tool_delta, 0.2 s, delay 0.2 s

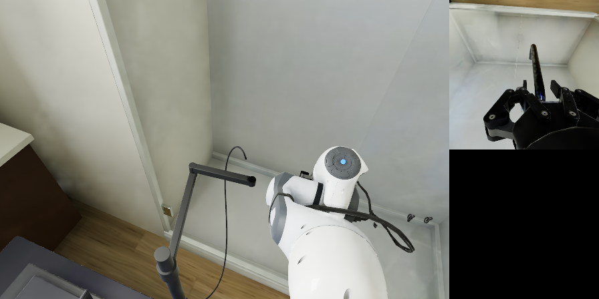R 298 731 518, 19 87 45, -93 1 36, 55. Camera 1003, 0 74 68, 100 0 0

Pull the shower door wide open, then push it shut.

R528498438502499505534
